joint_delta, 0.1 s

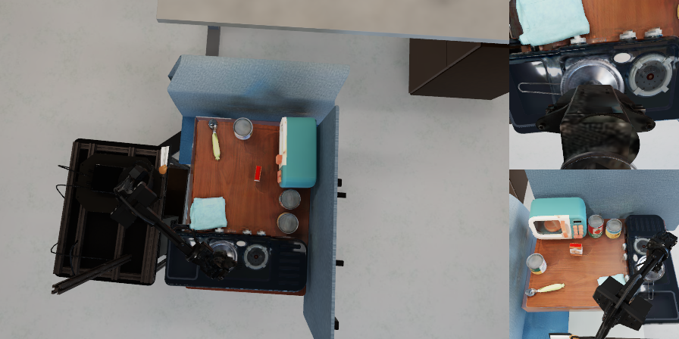R joints -35 20 -2 3 71 -125, 310 -208 114, 2 0 -100, 100 -4 2, 38. Camera 388 -19 1152, -1 10 -100, 99 11 0

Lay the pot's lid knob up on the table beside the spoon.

R501512506501490499501
